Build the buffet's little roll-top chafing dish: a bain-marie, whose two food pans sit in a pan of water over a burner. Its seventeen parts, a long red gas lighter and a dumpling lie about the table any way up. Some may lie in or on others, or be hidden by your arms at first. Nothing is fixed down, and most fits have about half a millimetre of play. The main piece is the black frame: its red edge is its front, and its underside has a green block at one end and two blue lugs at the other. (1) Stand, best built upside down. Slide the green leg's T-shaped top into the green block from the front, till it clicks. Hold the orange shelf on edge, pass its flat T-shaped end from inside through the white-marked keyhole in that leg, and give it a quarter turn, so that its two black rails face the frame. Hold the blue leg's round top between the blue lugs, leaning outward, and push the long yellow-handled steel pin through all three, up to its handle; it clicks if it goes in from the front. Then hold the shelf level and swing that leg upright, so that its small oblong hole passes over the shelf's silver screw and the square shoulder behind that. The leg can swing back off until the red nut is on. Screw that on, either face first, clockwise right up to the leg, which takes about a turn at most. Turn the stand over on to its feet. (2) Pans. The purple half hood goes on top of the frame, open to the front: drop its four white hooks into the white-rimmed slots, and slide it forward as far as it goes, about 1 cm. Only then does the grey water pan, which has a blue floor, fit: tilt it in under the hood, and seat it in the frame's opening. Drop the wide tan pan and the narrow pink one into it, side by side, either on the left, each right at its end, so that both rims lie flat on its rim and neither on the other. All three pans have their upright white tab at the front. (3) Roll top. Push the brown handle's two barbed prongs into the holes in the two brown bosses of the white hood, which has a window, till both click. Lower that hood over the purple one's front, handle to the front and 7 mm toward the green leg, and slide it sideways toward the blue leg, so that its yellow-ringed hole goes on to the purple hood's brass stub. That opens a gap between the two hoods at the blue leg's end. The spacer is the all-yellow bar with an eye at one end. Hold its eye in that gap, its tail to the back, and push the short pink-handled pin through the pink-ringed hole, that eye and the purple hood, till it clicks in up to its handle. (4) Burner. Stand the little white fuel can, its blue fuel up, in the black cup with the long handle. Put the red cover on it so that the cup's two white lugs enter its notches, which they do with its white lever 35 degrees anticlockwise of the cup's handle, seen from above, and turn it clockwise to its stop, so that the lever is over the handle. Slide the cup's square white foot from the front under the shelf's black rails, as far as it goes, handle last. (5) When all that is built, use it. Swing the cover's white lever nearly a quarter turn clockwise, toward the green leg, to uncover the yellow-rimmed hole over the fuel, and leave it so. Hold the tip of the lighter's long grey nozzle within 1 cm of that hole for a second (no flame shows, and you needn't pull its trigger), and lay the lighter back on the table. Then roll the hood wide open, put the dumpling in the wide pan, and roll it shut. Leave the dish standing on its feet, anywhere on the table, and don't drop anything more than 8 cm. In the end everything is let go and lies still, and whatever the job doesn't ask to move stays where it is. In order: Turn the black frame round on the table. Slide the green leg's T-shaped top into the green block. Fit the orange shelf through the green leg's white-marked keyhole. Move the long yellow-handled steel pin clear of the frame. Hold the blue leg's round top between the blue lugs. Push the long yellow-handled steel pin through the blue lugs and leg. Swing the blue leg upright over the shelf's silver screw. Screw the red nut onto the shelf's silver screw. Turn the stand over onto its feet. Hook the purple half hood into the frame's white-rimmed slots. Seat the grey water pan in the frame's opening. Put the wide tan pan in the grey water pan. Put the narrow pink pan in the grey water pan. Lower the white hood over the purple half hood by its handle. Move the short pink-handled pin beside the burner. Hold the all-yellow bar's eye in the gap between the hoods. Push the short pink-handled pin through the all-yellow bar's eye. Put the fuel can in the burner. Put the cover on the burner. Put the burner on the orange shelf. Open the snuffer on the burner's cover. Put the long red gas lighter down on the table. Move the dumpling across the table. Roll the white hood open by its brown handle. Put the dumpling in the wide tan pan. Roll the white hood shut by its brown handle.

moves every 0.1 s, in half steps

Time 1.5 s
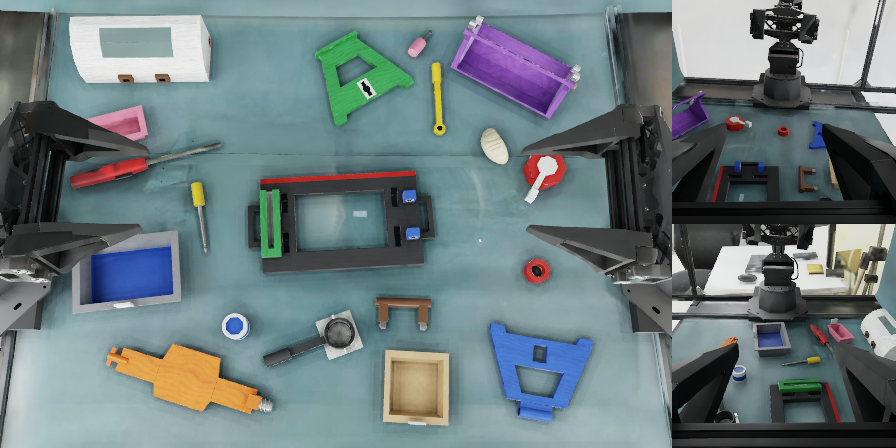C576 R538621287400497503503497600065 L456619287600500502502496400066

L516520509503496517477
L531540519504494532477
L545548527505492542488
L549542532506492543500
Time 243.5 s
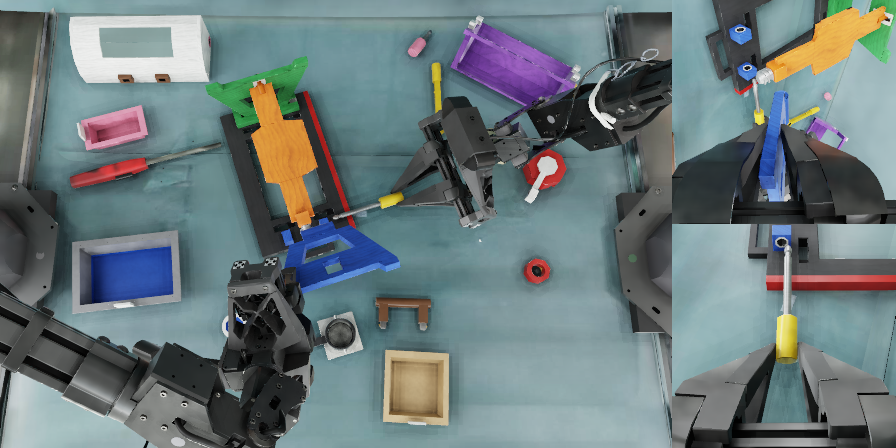C576 R517692306419551471467502594013 L484660274509568573484429568008

L477552491
L489532502
L493532507
L493536510
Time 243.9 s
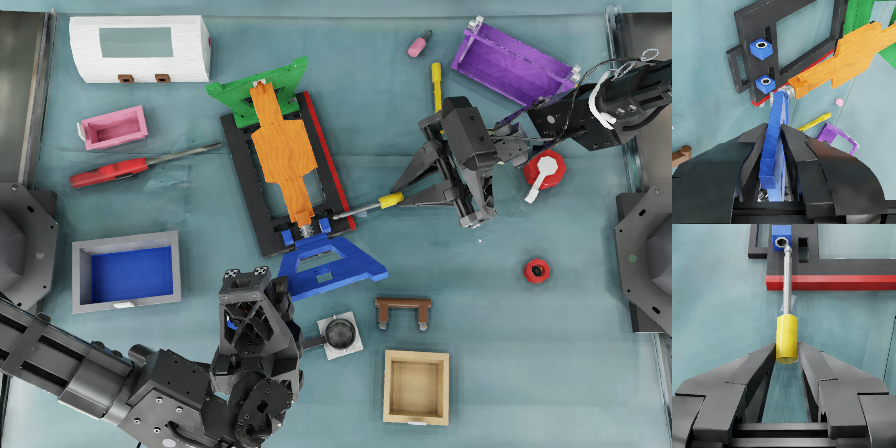C576 R517692306419551471467502594013 L482666273511569572483430570008

L493540510
L494530508
L494526508
L494524508
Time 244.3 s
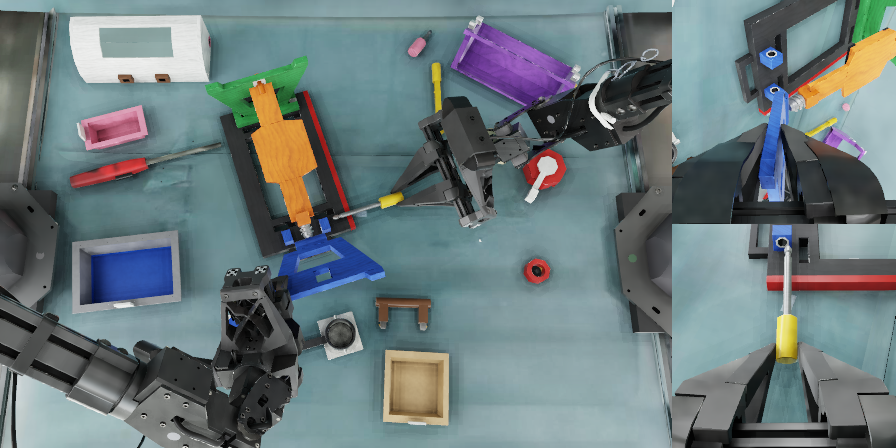C576 R517692306419551471467502594013 L482670274512569571483430570008

L495526511
L496524509
L495522507
L494520505
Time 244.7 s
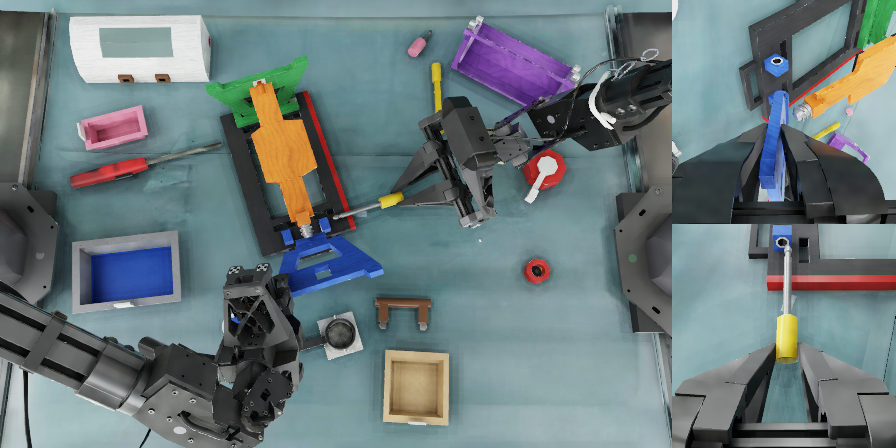C576 R517692306419551471467502594013 L482673275511569572483430570008

L494520505
L495516504
L495510504
L496506502
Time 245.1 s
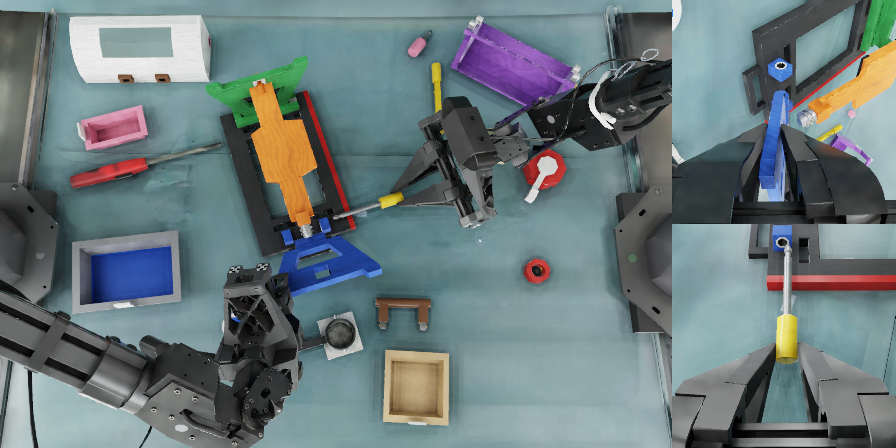C576 R517692306419551471467502594013 L482675276511569572483430570008

L496506502
L496506502
L496506502
L494506501
L496506502
L497504500
L497504500
L497502500
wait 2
L497504500
hold
L497502500
hold
L497506505
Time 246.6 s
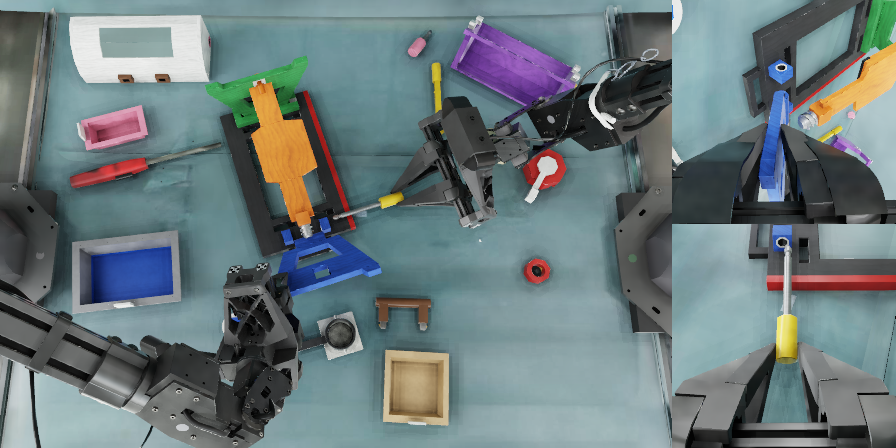C576 R517692306419551471467502594013 L482676276511569572483430570008

L496512509
L495514511500500503493
L495514511
L497510508
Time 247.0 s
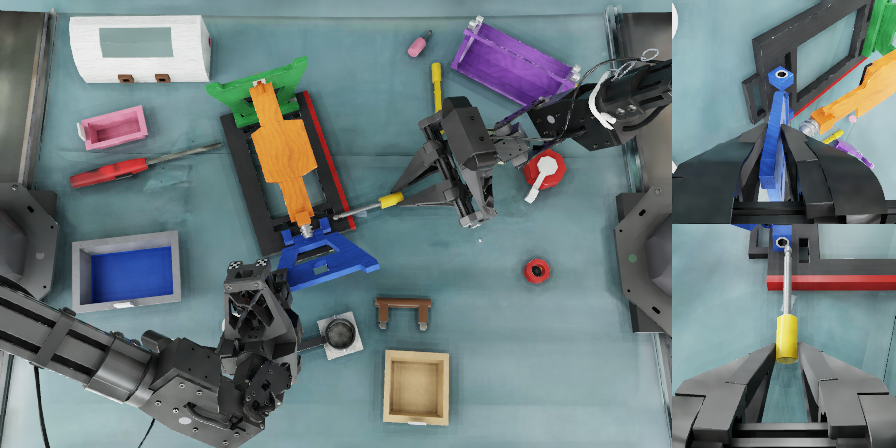C576 R517692306419551471467502594013 L481678278510569572483430569008

L495508507
L495504507
L497504505
L500502503
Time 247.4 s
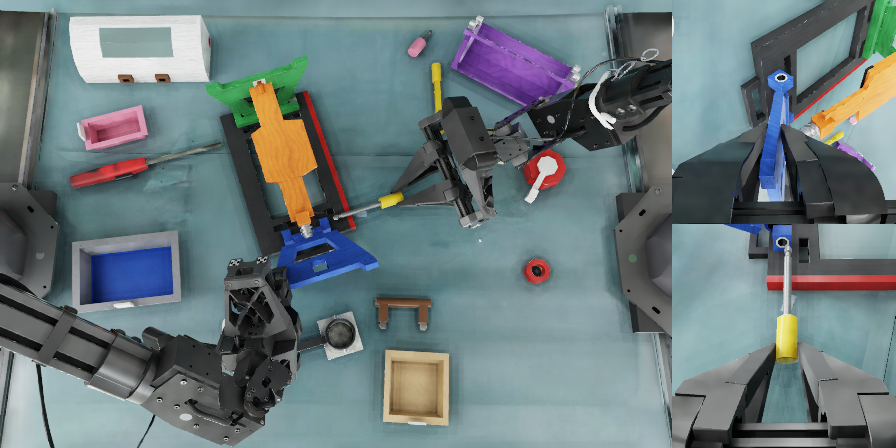C576 R517692306419551471467502594013 L481678278510569572484430569008

L499502502
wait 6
R501500496503500500490 L498504503
R501498488 L497508508
R500498490 L495510511
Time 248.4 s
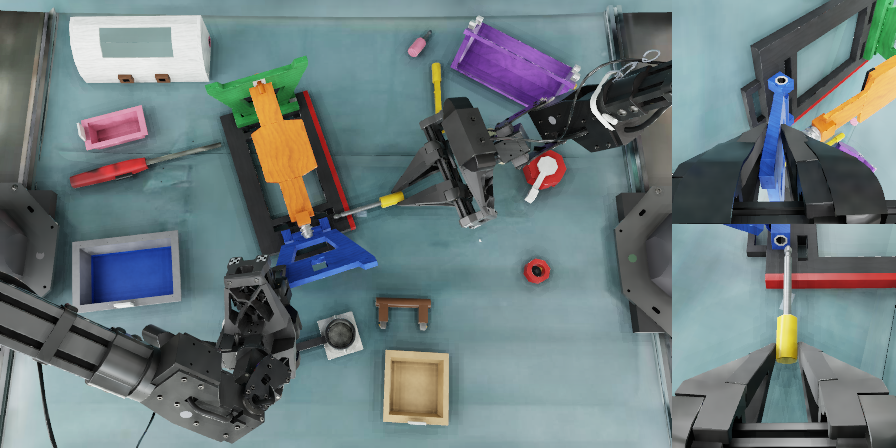C576 R518692306419551472468501595013 L481679279510569572484430569008

R498498489 L496510512
R497496493 L497506508
R499498494 L499504502
R499498494
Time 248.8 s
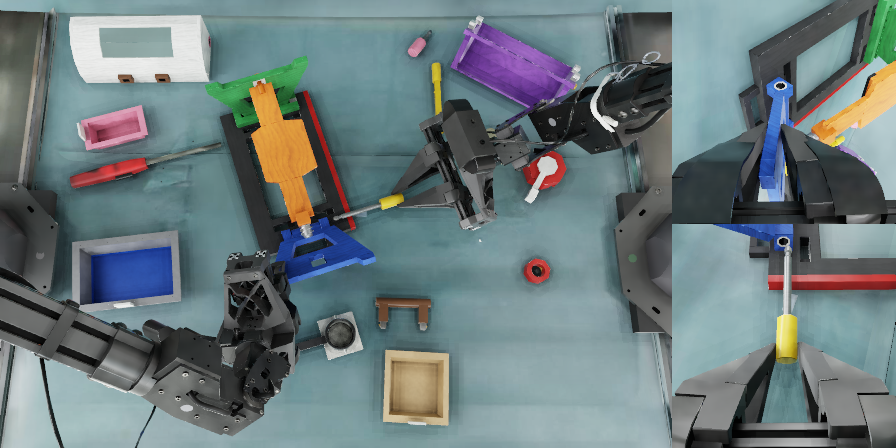C576 R518692305419552472468501595013 L480680280510569572484430569008

R499498494
R499498494
R499498494
R498500496
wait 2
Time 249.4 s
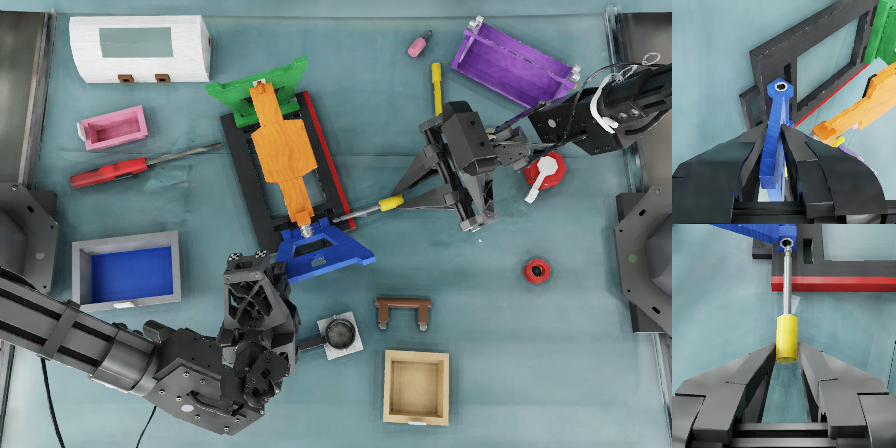C576 R517692305419552472467500595013 L480680280510569572484430569008

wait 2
R492500497
R486500495
R482500495
R478500497
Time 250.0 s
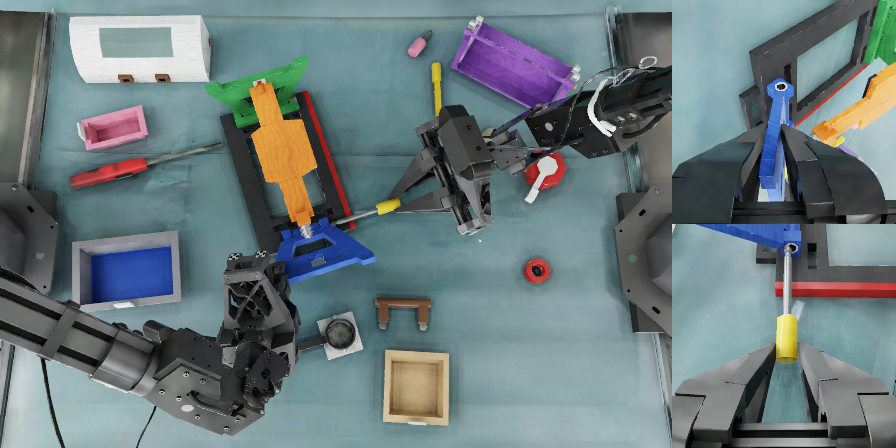C576 R516692304419552472467500594013 L480680280510569572484430569008

R480502498
R482502497
R483500496
R485500497
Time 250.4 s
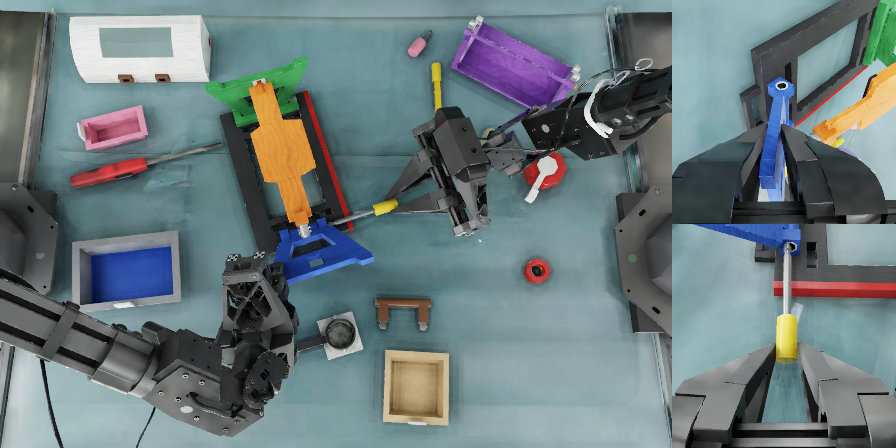C576 R515692303419552472467500595013 L480680280509569572484430569008

R484498499
R485496497
R485498497
R485498497
R485496497
R485496497 L500498503
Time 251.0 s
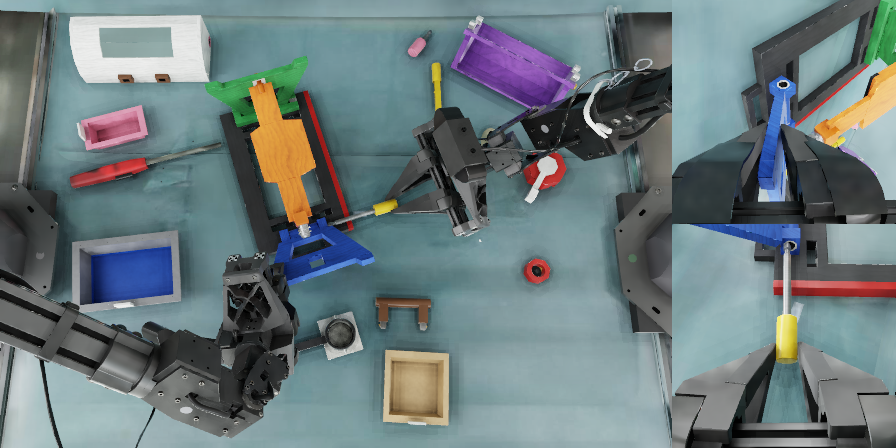C576 R515692303420553472467500595013 L480681280510569572484430569008

R485496497
R485496497 L500498503
R485496497
R485496497
R485496497
R487496498
R487496498 L502498504
R488494496 L502498504
R488494496 L502498504
R488494496 L500498503
R488494496 L502498504
R491492499 L502500504
R496490499 L502500504
R493488500 L500498503
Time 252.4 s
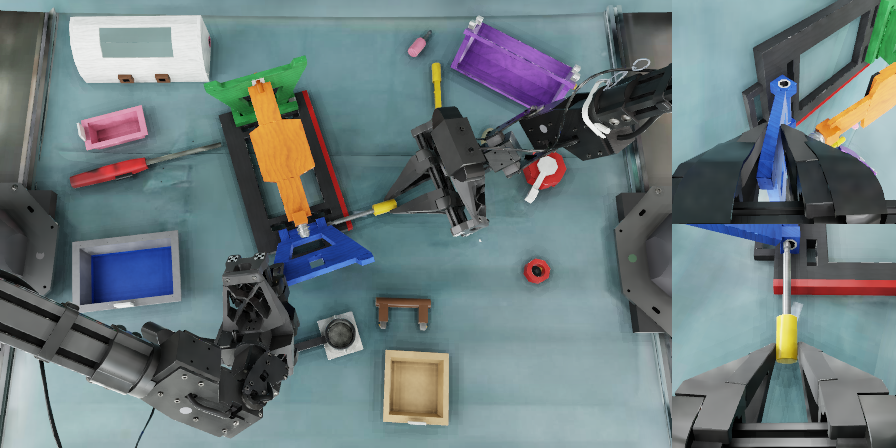C576 R515693304420553472468501595013 L480681280510569572484430569008

R488488499 L502498504
R482490497
R479490495
R479490495
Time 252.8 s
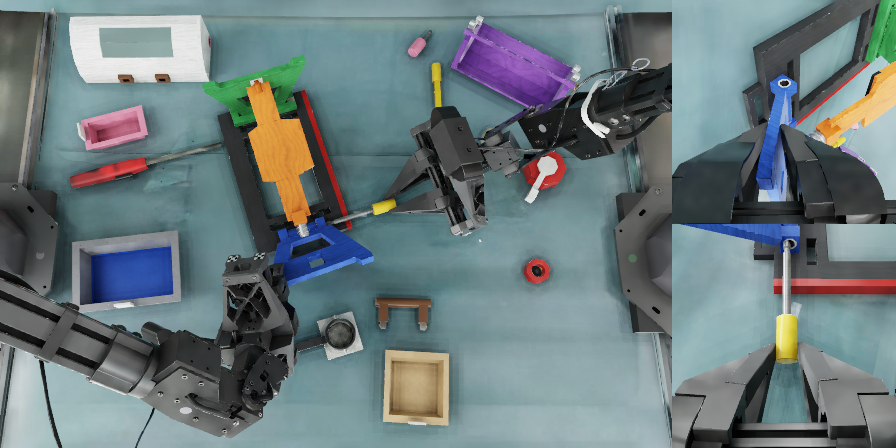C576 R515693304420553473468501595013 L480681280510569572484430569008

R480488493 L502500504
R482488495 L502498504
R483488493
R483488493 L502498504
R483488493 L502498504
R483488493 L502498504
R483488493 L502498504
R483488493 L502498504
R483488493 L502498504
R483488493 L502498504
R483488493 L502498504
R483488493 L502498504
R483490493
R483488493 L502498504
R483490493 L502498504
R492486497 L502498504
R499484502500496503490 L502498504
R505482506 L502498504
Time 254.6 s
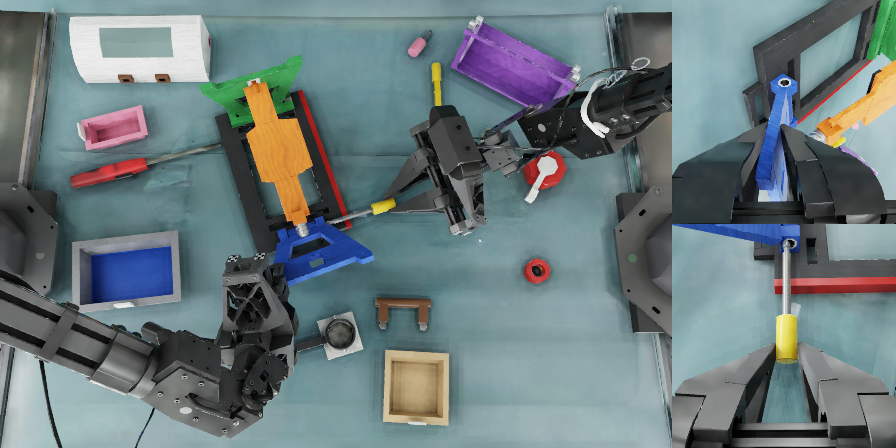C576 R515692304420554472468501595013 L480681280510569572484430569008

R504482508 L502498504
R498486506
R492490501
R487490501
R482490497
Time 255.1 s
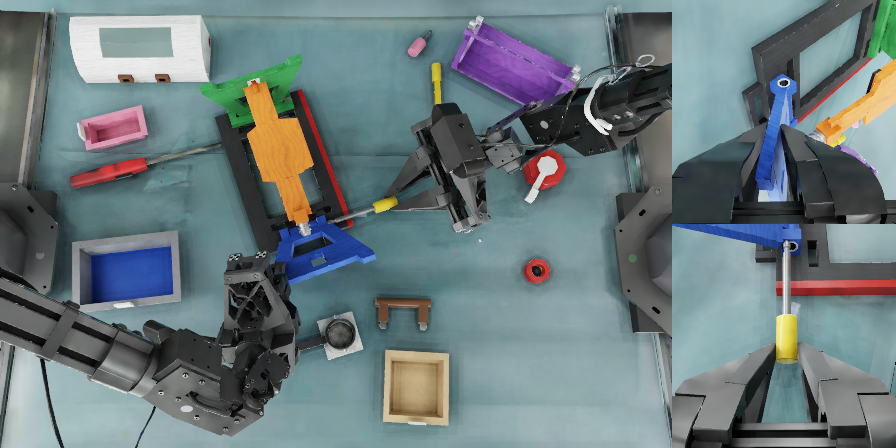C576 R515692304420554472467501594013 L480681280510569572484430569008

R482488497
R483490496
R486490495
R488490496
R488490496
R488490496
R488490496
R488490496
R488492496
R488492496
R488492496
R489492495
R489492495
R489492495
R489492495
R489492495
R498494503499496502490
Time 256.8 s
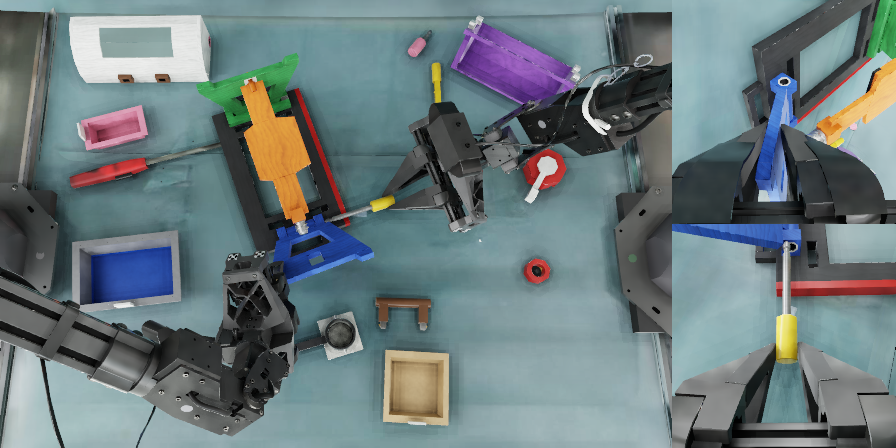C576 R514692305420554472467501595013 L480681281509569572484429569008

R503496510
R507498515500494503490
R508498513
R501498508
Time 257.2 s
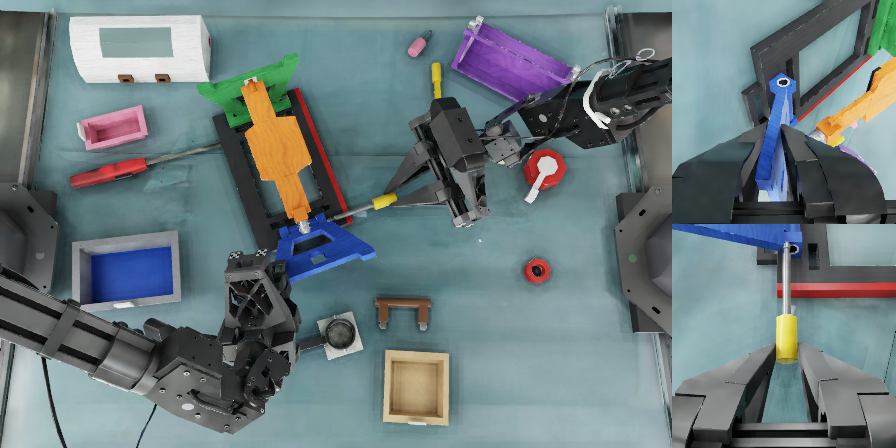C576 R515691305421553470464500593013 L480680281510569572484430569008

R493498503 L498500496
R488498499 L496500495
R484498501 L498500496
R483498500
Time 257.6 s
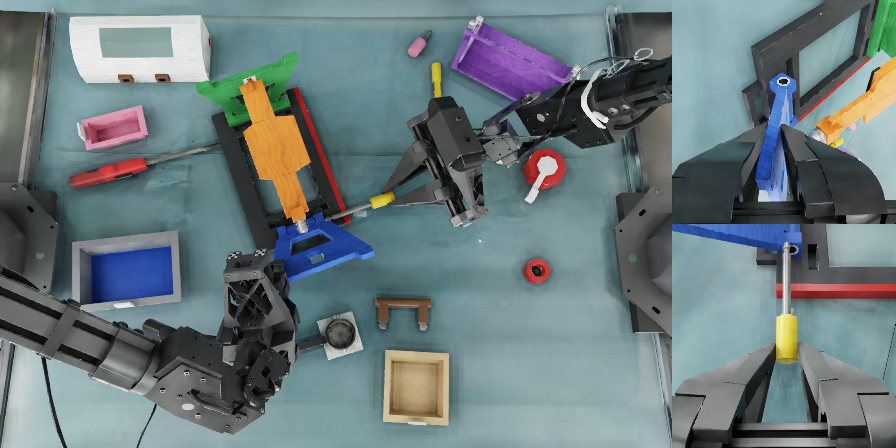C576 R514691306421553470465500594013 L480680281509569572484429569008

R487498498
R488498496 L502500497
R491498496 L502500497
R491498496 L502500497
R492498497 L502500497
R491498496 L502500497
R490498498 L502500497
R491498496 L502500497
R491498496 L502500497
R490496498 L502500497
R491498496 L502500497
R491498496 L502500497
R491498496 L502500497
R491498496 L502500497
R491498496 L502500497
R500500503 L502500497
R507502507500498500490 L502500497
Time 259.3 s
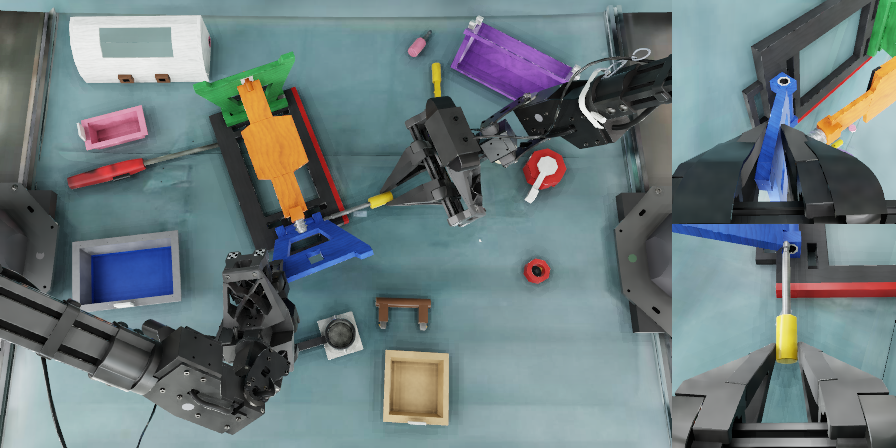C576 R514691306421553470465500594013 L480680281509569572484429569008

R511502512 L502500497
R504502512
R495500511
R494502508
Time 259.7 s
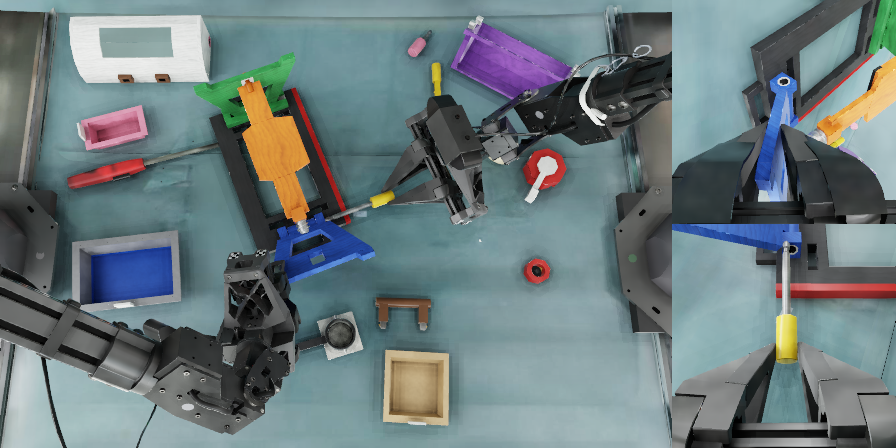C576 R514691306421553469463500593013 L480681281510569572484430569008

R491502506
R486504502
R486504500
R487502501
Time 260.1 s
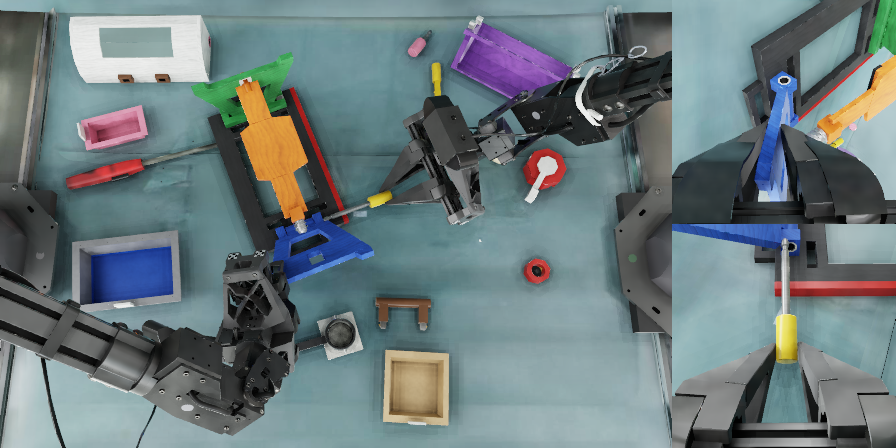C576 R514692306421554469464500593013 L480680281509569572484430569008

R490498500
R490496500
R490496500
R490496500
R490496500
R490496500
R490496500
R490496500
R490496500
R490496500
R490496500
R490496500
R490496500
R490496500
R499494509497498500490
R505494513
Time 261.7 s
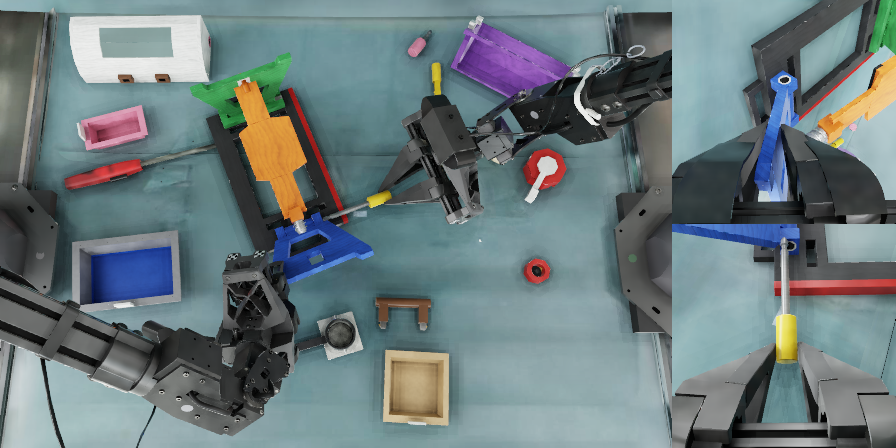C576 R513692306422554469463501593013 L480681281509569572484430569008

R509492519
R502496514
R498500510
R499502509
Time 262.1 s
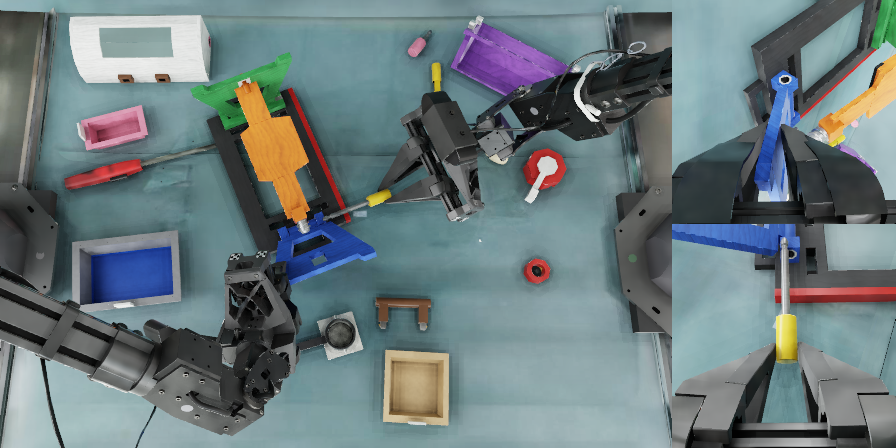C576 R513691306422553467462501592013 L481681280511569572484430569008

R496502509 L496500502
R491502506
R490502503
R498506503
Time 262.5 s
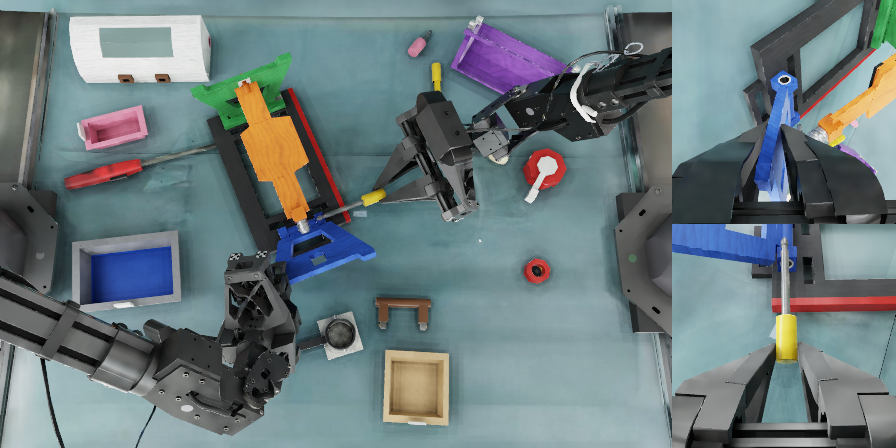C576 R511690306421553467462500592013 L480680280511569572484430569008

R501508506
R503508510
R503508510
R504508508
R504508508
R504506508
R504506508
R504506508
R504506508
R504506508
R504506508
R503504507
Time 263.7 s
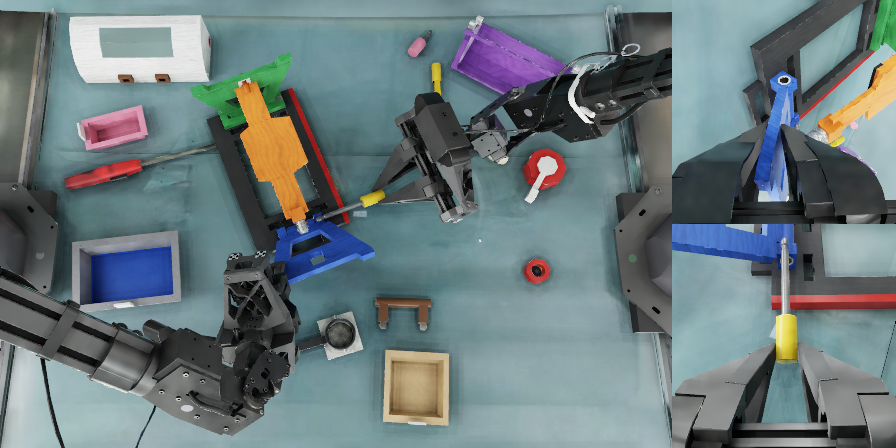C576 R511691306422553468462501593013 L480681280510569572484430569008

R503502507
R501500506
R501500506
R501500506
R501500506
R501500506
R501500506
R501500506
R502500504
R499500504
hold
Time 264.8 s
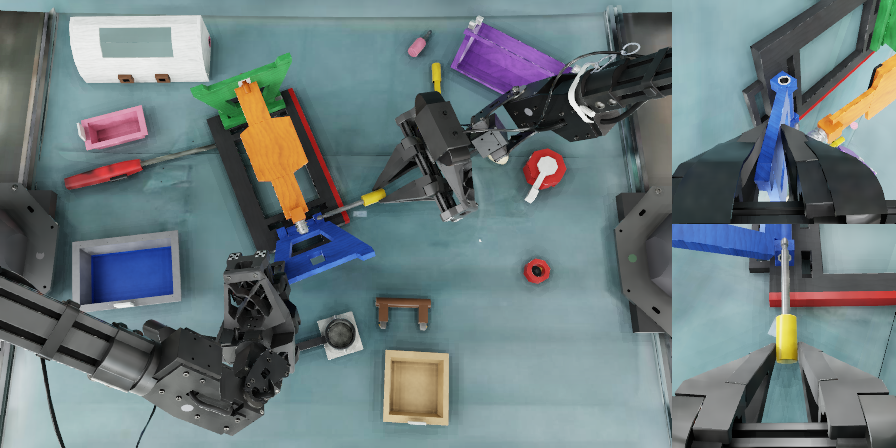C576 R511691307422553468463501593013 L480681281510569572484430569008

hold
R511500505
R519500508
R519498508
R522502503502500494490
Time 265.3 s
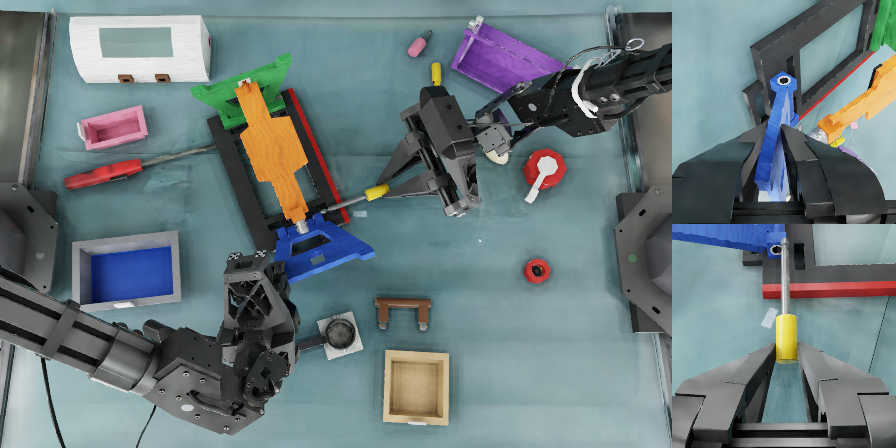C576 R513691309422554469463501593013 L480681281510569572484430569008

R523500499504498491490
R524500500505500489490
R522498500504500491490
R516500499504500491490
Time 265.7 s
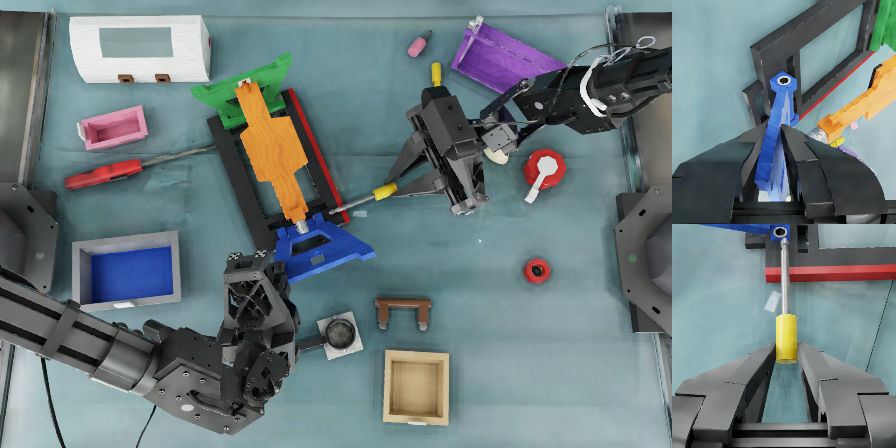C576 R516692309425559470463502593013 L480681281510569572484430569008

R511500498503500492490
R502496494
R496494492
R494494491
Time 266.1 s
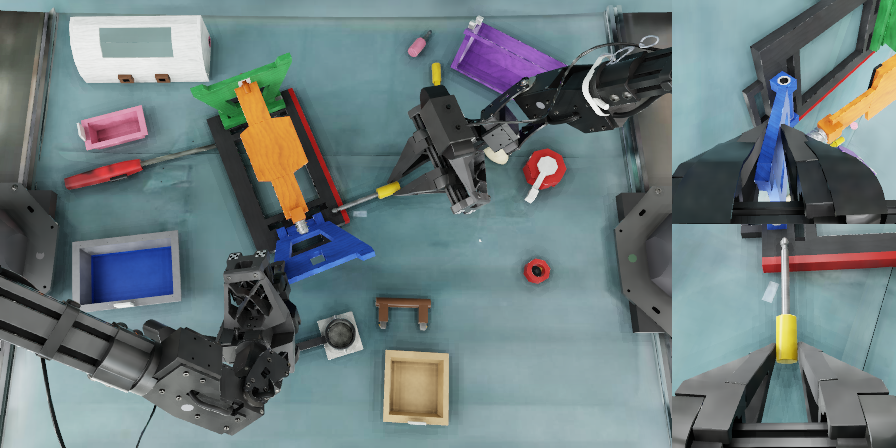C576 R517693310427562471465503594013 L480681281510569572484430569008

R495492489
R495492494
R495492494
R495490494
R495492494
R495492494
R495490494
R495492494
R495490494
R495492494
R495492494
R495492494
R494490491
R492490490503496502490
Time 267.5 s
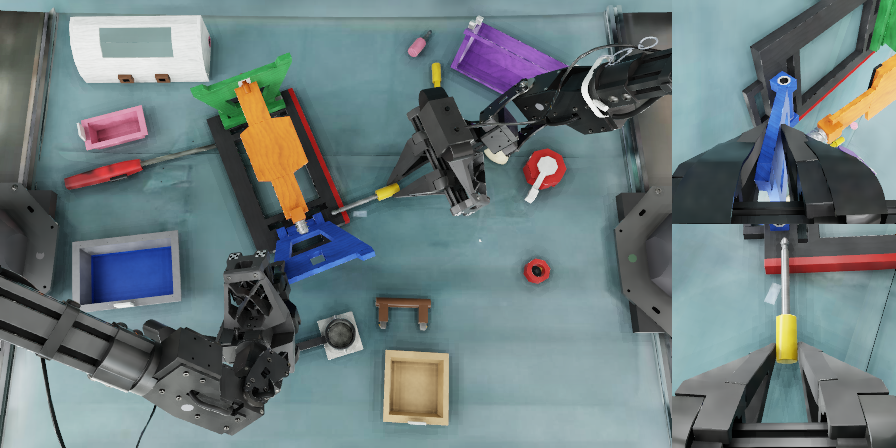C576 R516693309427562471464502593013 L480681281510569572484430569008

R491488489
R491486491
R493488493
R495492494
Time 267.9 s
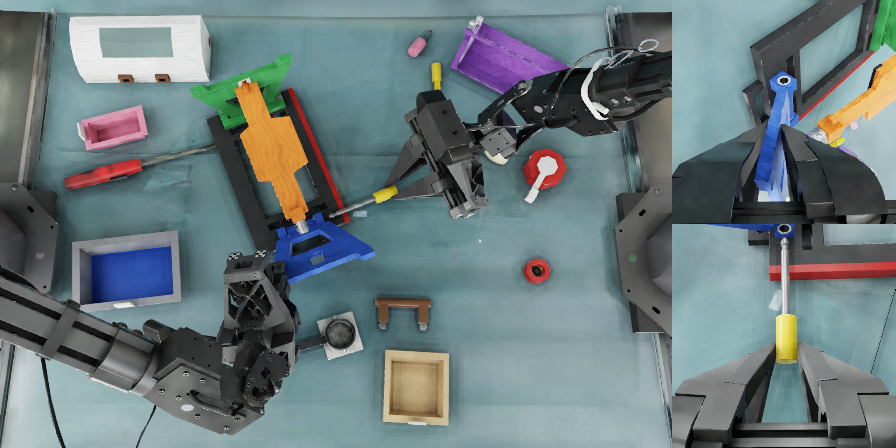C576 R516692308427562470464502593013 L480681281510569572484430569008

R496492495
R495492497
R498492496
R495492497
R498494496
R498494496
R498494496
R498494496
R498494496
R498494496
R498496496
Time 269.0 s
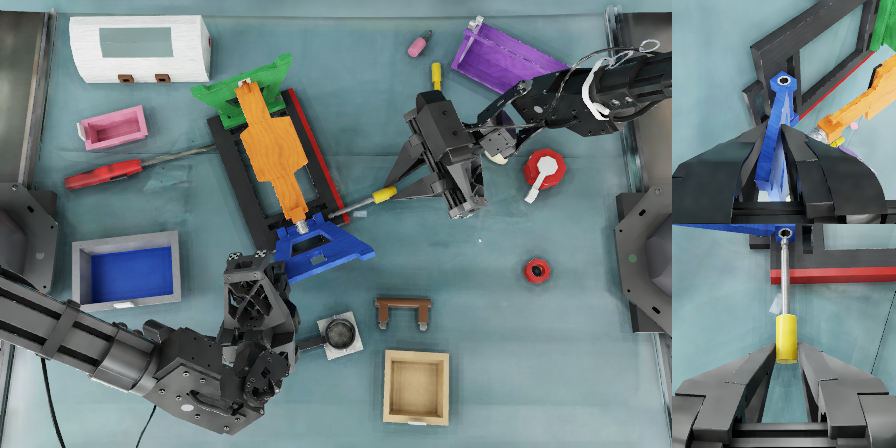C576 R515691308427561470463501593013 L480681281510569572484430569008

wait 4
R497500500
R496502499
R494504498
R494506498
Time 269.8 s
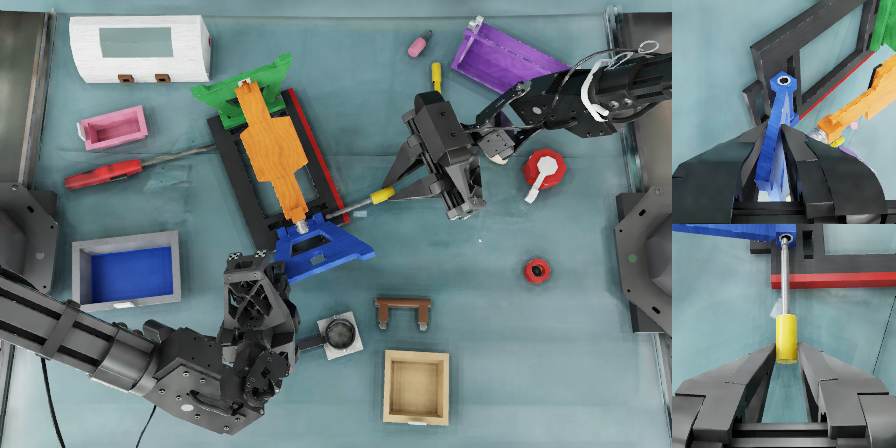C576 R514691307427561470463501593013 L480681281510569572484430569008

R497506500
R499508502
R500508500
R500508500
R500508500
R501510498
R501508498
R501510498
R503510500
R503510500
R503510500
R503510500
R503510500
R503506500
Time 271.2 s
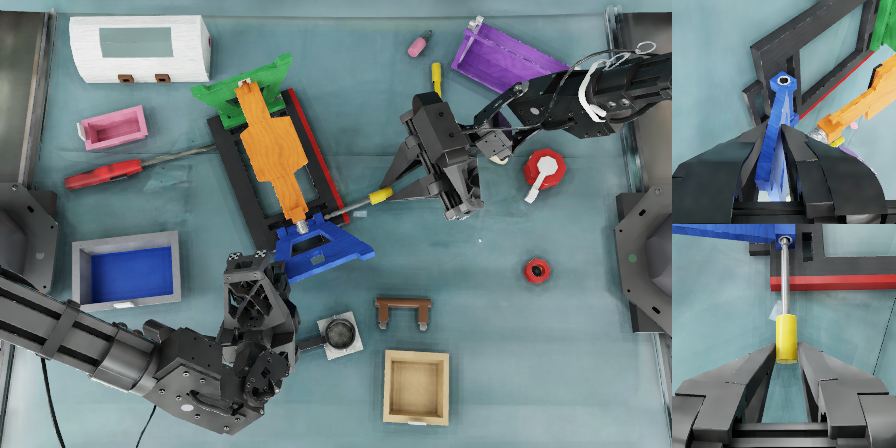C576 R514691307427561470463501593013 L480680281510569572484430569008

R502504501
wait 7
R496500499
R494500498
R491502499
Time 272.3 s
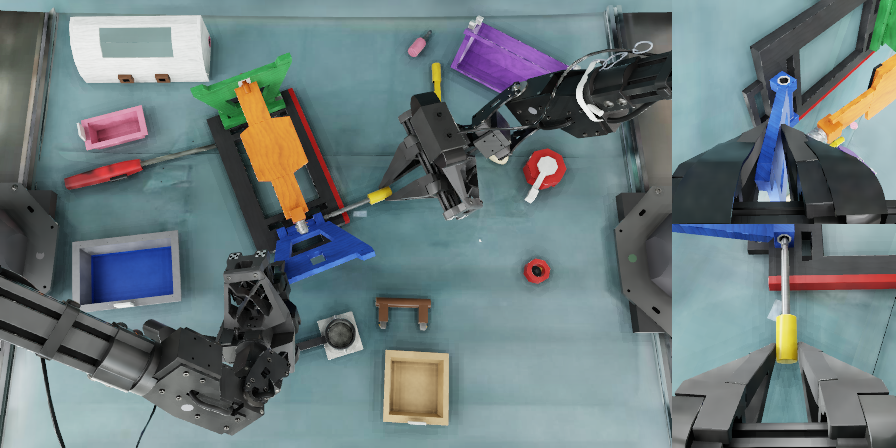C576 R514692308427561470463500593013 L480680281510569572484430569008

R491502496
R489500495
R489500495
R491498496
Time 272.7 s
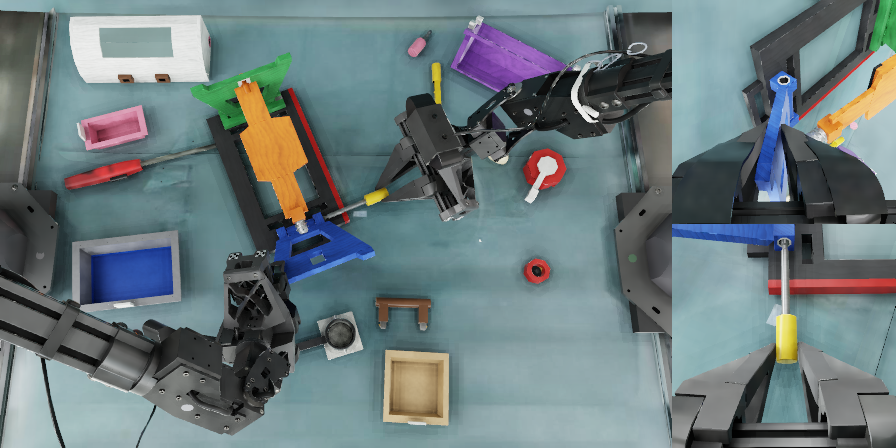C576 R512692307427561470462500593013 L480680281510569572484430569008

R492498497
hold
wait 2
L498500499501500496493
L497502498503500492493
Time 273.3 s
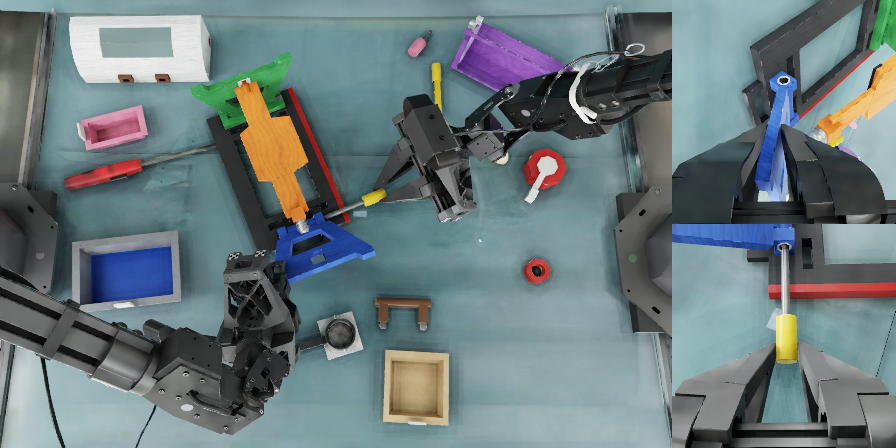C576 R512692307427562470463501593013 L480681281510569572483430569008

L493504495504502491493
R501498498 L493502495503502492493
R500498500501502498490 L493502495
L495500497
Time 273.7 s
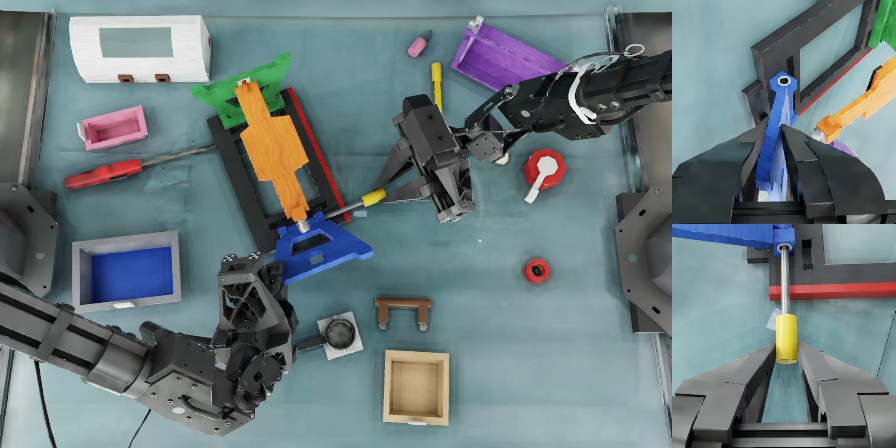C576 R512692307427562471463501593013 L480681281514567573480429568008

R501498498 L497500498
L495500497
R503496500 L495500497
R501496498 L495500497
R503496500 L495500497
R503496500 L498500496
R503496500 L497502498
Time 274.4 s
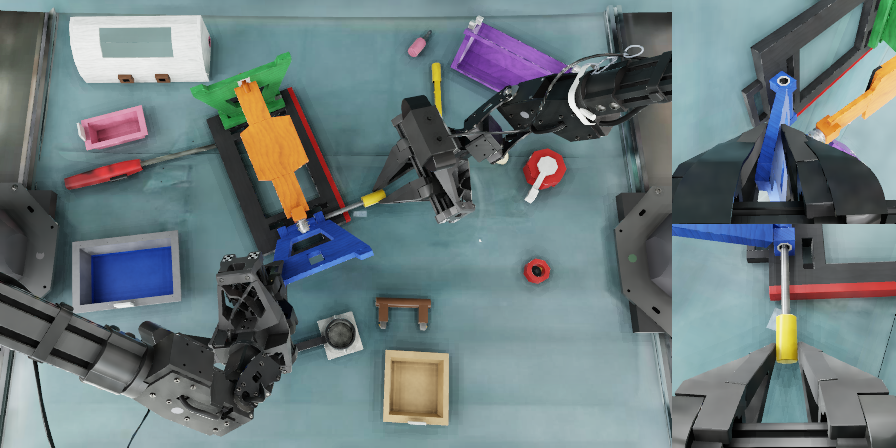C576 R512692307427562471464501593013 L480681281514566573480429568008

R503496500 L497502498
R503496500 L497502498
R503496500
hold
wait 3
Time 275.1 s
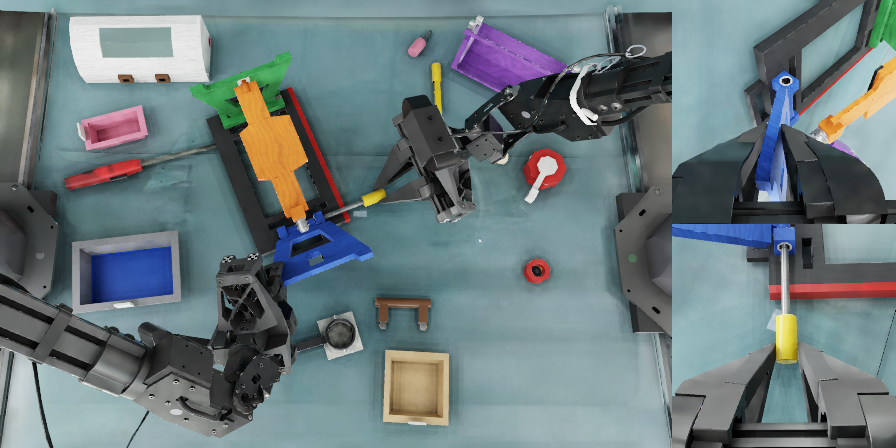C576 R512692307427562471464501593013 L480681280514566573480429568008

hold
L499500502
hold
R499498502498500499490 L499498504
L500498503
L499500504
R496496502 L502498504
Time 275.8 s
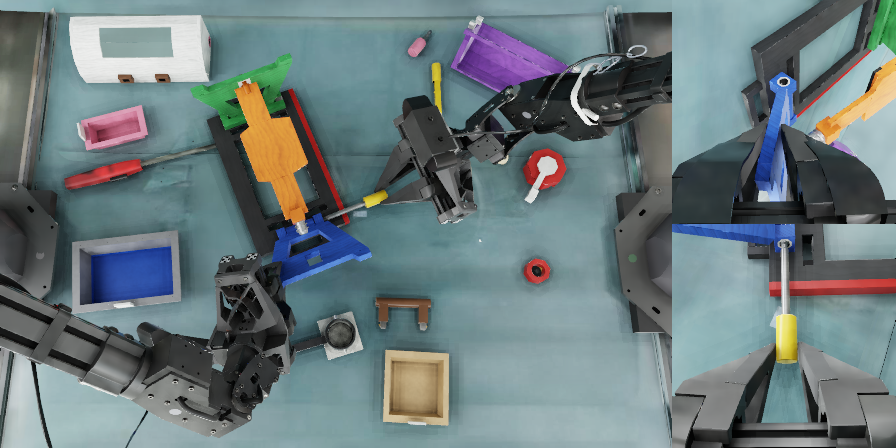C576 R512692306428563471464502593013 L479681280514567573481429568008

R496496502500498500490 L502498504
R496498502
R495496504
R493498503
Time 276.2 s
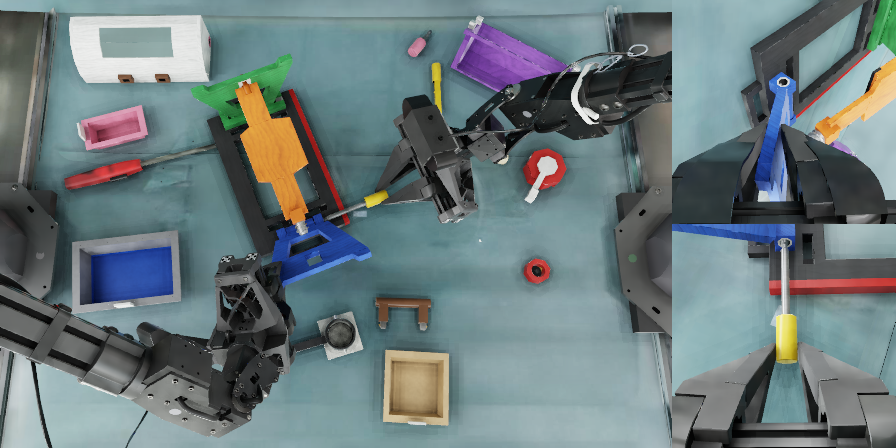C576 R512692306428563470463502593013 L479681280514567573481429568008

R494498501
R493496503
R493498503
R494498501
R493498503
R493498503
R493498503
R493496503
R493498503
R495498504
R493496503
R496498502
R494498501
R496498502
R496498502 L501500498
R496498502 L500500497
R496498502
R496498502 L501500496500502500493
R497498500 L501500496
L499500494
L498500496
L498502496
L498502496
L498502496
L498502496
L498502496
L498502496
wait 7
L498502503
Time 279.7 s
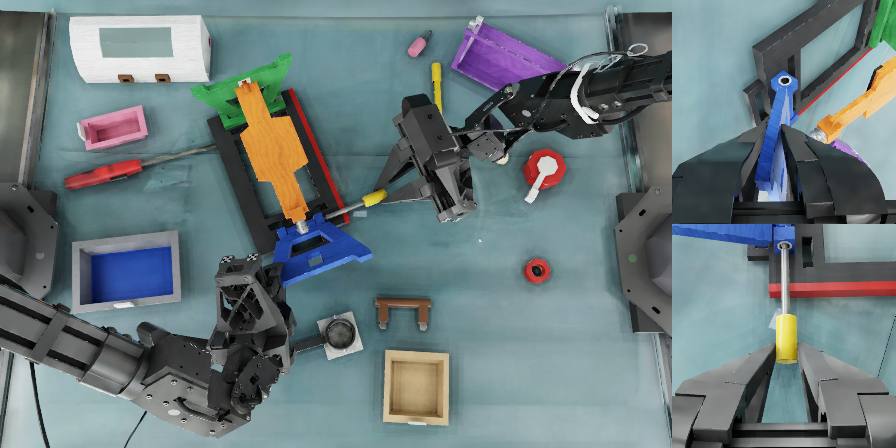C576 R512692307428563470463502593013 L479681280515567573481429568008

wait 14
R497500498
R495500494 L499498502
R490500493499500502490
R489498492 L500498500
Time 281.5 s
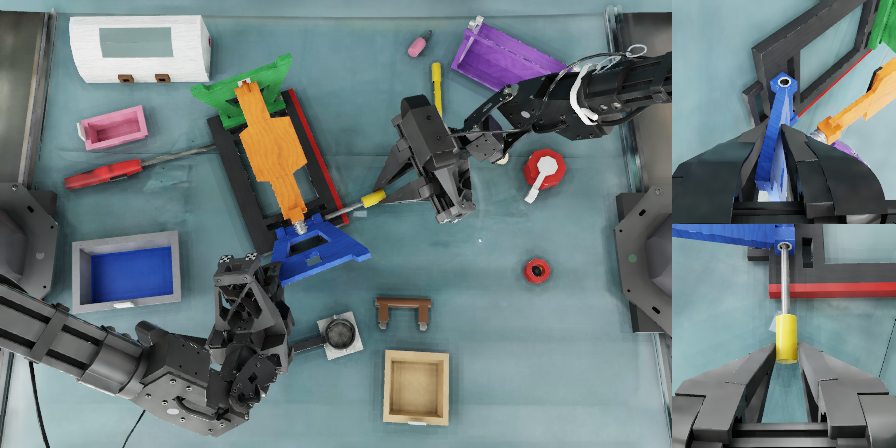C576 R511691306428562470463502593013 L479681281515567573481429568008

R487500491 L503498500
R487500491 L503502500
R485500490 L502500501
R486502488499498502490
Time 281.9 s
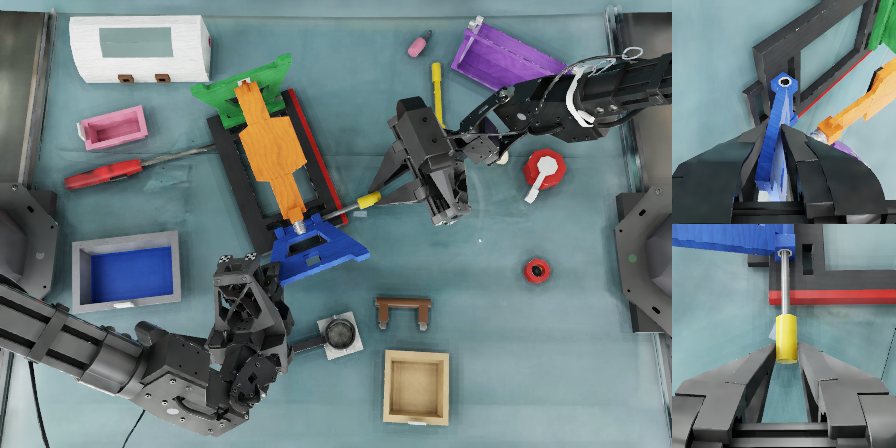C576 R510691306427562471464501593013 L479681281514567573481429568008

R490502490
R491500491 L504498501
R494498491 L504498501
R496500492
R496500492
R496500492
R496500492
R496500492
R496500492
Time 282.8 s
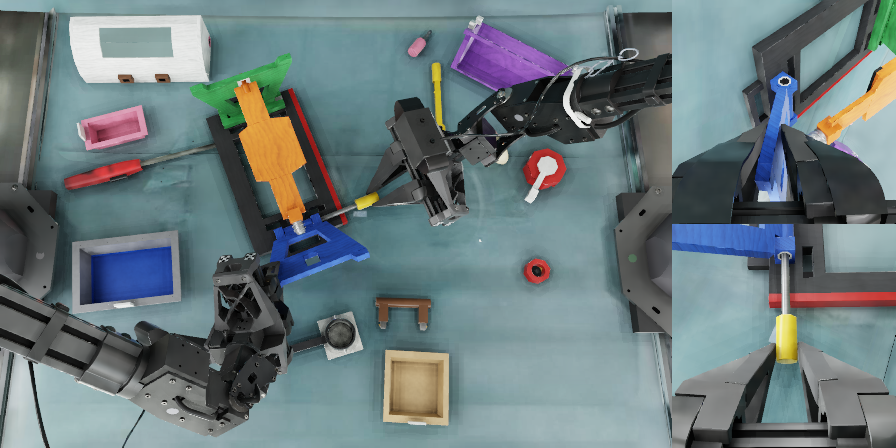C576 R509692305427562471464502593013 L479681281514567573481429568008

R495500494
R496500492
R499500494
hold
